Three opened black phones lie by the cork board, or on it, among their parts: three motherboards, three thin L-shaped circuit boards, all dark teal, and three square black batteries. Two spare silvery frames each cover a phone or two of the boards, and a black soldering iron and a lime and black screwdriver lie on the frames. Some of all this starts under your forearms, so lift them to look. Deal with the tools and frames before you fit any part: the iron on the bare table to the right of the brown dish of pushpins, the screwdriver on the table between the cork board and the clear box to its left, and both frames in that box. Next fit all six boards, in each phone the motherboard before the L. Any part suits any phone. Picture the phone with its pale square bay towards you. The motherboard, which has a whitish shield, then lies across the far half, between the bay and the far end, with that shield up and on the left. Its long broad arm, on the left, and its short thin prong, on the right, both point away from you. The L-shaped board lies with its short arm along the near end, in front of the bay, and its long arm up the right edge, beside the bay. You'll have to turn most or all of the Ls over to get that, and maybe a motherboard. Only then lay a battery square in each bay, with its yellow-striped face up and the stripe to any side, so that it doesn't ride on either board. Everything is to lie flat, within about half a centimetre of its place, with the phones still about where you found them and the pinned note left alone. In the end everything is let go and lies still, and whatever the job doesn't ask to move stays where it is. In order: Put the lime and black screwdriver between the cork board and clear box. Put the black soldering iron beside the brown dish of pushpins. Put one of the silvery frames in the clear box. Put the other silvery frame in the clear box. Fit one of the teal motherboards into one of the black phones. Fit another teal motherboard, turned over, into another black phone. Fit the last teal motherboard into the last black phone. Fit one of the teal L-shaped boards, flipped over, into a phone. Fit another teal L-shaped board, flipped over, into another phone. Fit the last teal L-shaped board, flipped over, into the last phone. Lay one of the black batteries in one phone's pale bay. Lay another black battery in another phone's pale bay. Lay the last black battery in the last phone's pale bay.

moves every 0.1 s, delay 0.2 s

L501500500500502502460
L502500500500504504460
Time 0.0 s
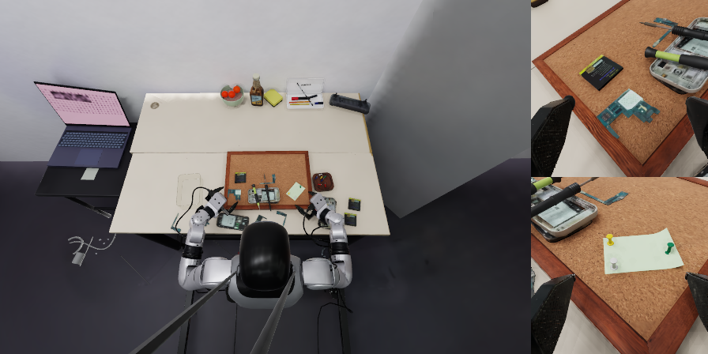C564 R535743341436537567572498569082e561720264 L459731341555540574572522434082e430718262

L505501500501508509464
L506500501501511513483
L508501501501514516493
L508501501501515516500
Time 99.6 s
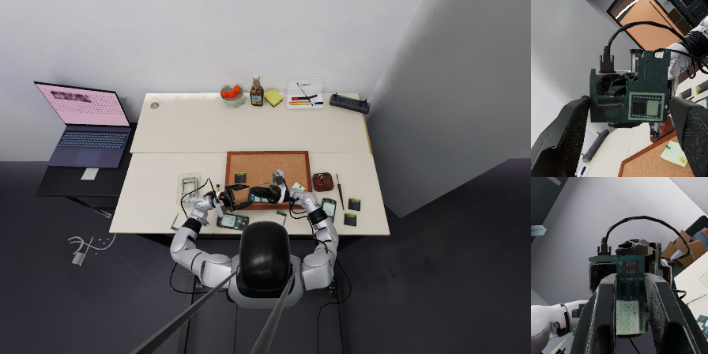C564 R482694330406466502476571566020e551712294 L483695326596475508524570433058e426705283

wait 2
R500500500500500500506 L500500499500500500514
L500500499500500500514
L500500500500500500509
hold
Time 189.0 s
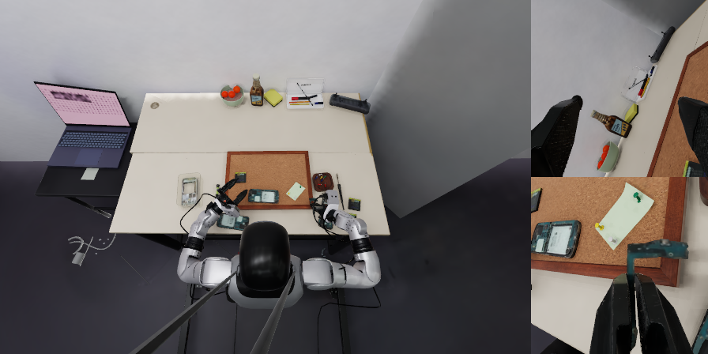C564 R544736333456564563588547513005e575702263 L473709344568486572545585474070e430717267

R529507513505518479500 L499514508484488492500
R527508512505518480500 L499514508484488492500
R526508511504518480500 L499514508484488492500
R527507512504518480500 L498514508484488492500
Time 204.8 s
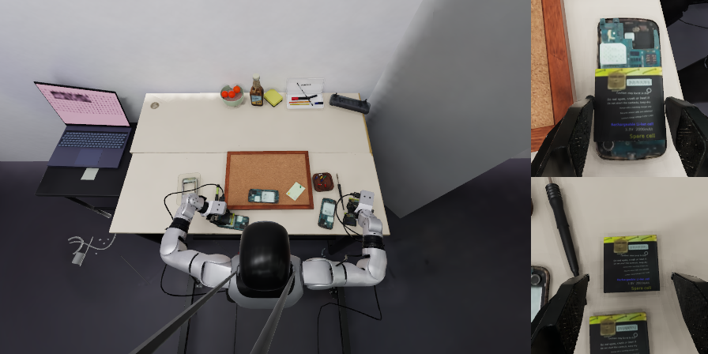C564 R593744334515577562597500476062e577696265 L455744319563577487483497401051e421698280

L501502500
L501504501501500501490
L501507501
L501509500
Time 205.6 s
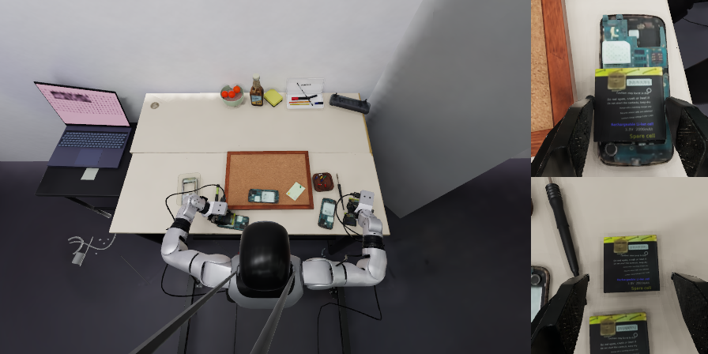C564 R593744334515577562597500476062e577696265 L456747320562578489484498401051e421698281

L500505499
L501502499
hold
hold
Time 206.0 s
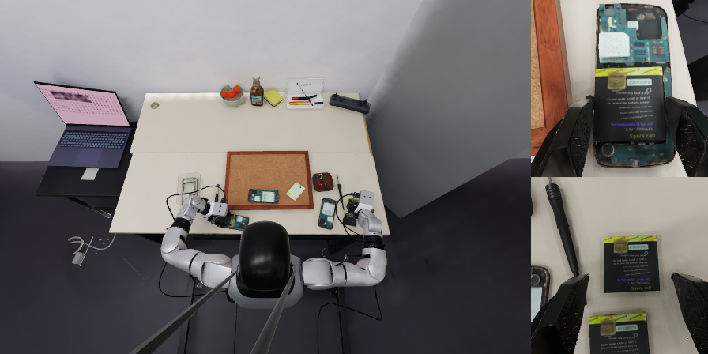C564 R593744334515577562597500476062e577696265 L456749319562578488484497401051e421698281

hold
hold
L501500499500501500514
L501500500500501500509
L501500500500501500507
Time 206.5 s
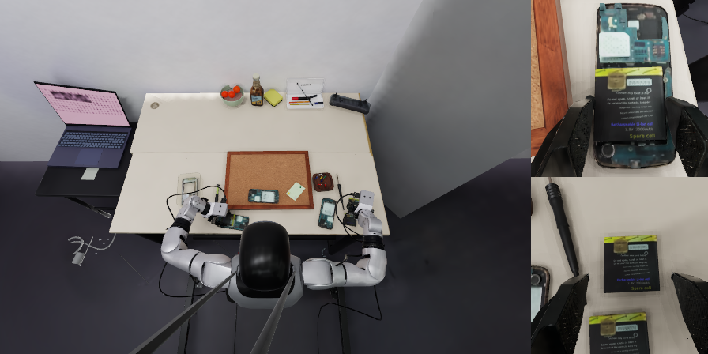C564 R593744334515577562597500476062e577696265 L456749319562578488484497401056e422698281

hold
hold
hold
L499496500
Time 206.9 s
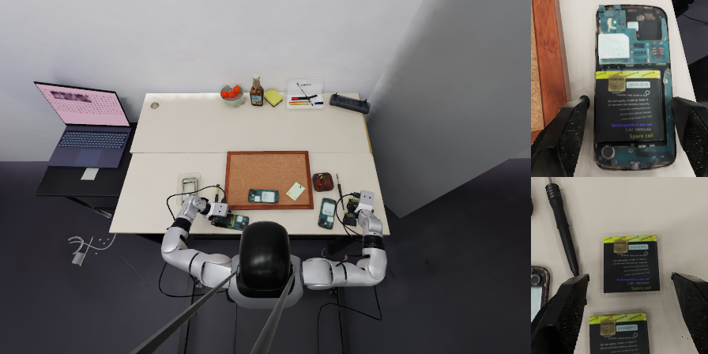C564 R593744334515577562597500476062e577696265 L456749320562578488483498401060e421697281

L499491500
L499482500
L500475501
L501481501
L501490501
L501496501
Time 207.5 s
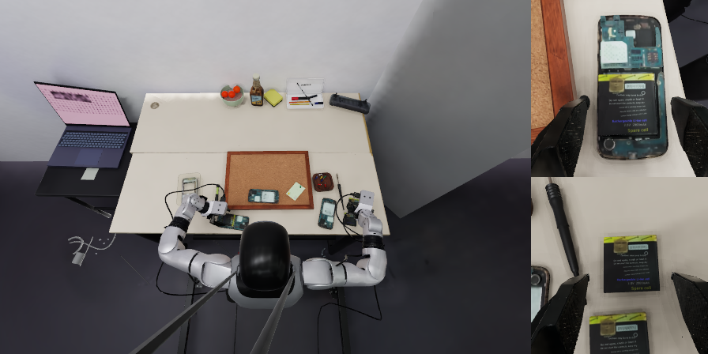C564 R593744334515577561597500476062e577696265 L456743319561578488483498401060e420695281

L500497501
L499498501
L499498501
hold
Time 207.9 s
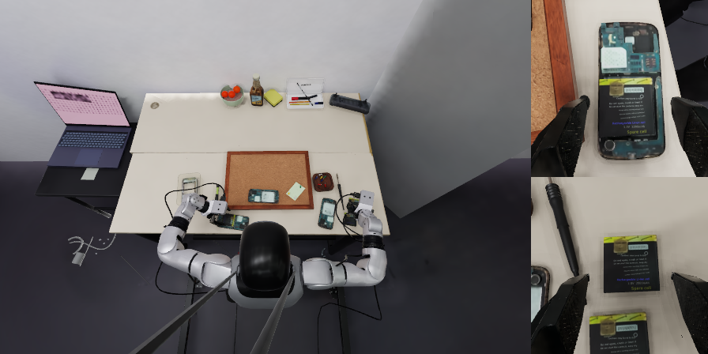C564 R593744334515577561597500476062e577696265 L456743319561578487483497401060e420694281

hold
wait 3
R501504502
R501507504
R503514507
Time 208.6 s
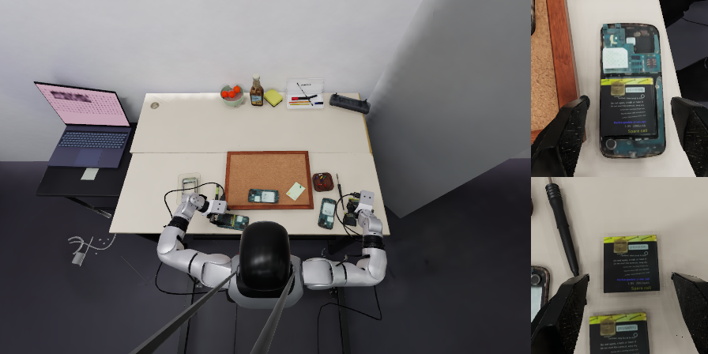C564 R593744334515577562597500476062e577697266 L456742320562578488483498401060e420694281

R504520508500499500500
R504520505
R503518501
R501513499
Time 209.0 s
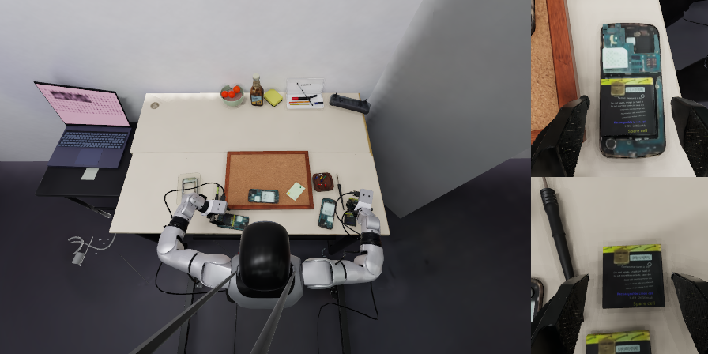C564 R595749337514577563597501477062e576698268 L456742320562578488483498401060e420694281

R499509500
R499505500500500500460
R498503501500500500460
R498502500500500500460
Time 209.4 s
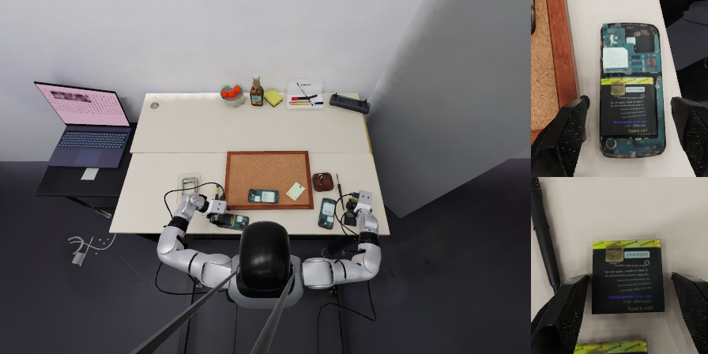C564 R595752337515577562597500477051e575700269 L456742320562578488483498401060e420694281

R498502500499500500460
R498502500500499500460
R498497500
R499491500
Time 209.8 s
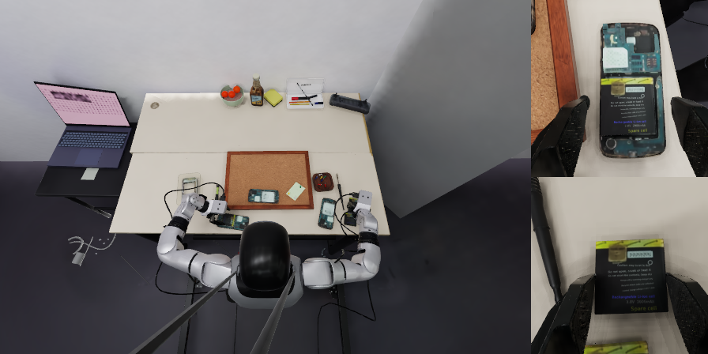C564 R595752337515577562597500477051e575700269 L456742320562578488483498401060e420694281

R499482499
R500474500
R500479501
R499489501
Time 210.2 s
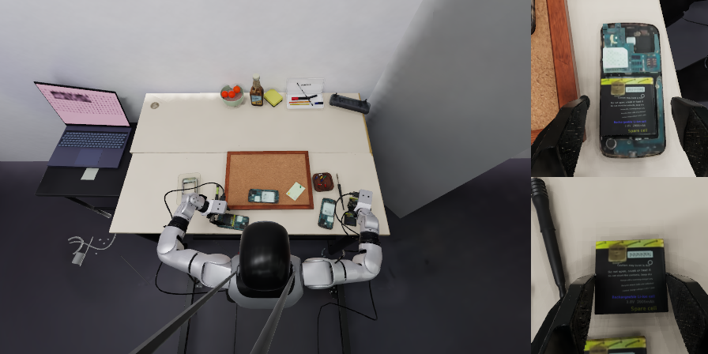C564 R595747337515577562598499478051e576698269 L456742320562578488483498401060e420694281

R500497500
R501497500
R501497500
R501498500
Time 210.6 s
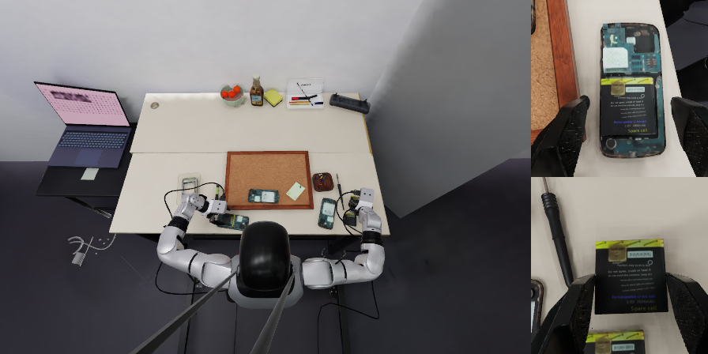C564 R595745337514577562598499478051e577697269 L456742320562578488483498401060e420694281

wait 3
R495498500500498500490
R489498501500495500490
R476497502499488500490
R467496503500483500490
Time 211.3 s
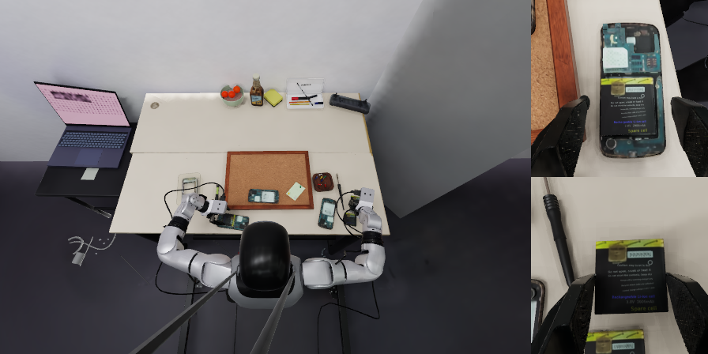C564 R593744337512577563598499481051e577696268 L456742320562578488483498401060e420694281

R459496502499479500490
R456496501499478500490
R470497501499485500490
R470497501500484500490
